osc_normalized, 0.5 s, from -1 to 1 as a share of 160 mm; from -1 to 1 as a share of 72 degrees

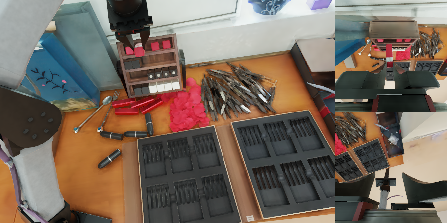R 273 -354 301, 46 -1 -89, 0 -100 1, 87. L 394 187 238, 37 13 -92, 32 -95 -1, 20. Camera 56 13 554, 47 19 -86, 21 -97 -10

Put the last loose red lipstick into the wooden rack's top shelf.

[0.000, 0.000, 0.000, 0.000, 0.000, 0.000, -1.00, 0.089, 0.031, -0.026, -0.025, -0.010, -0.020, 0.86]
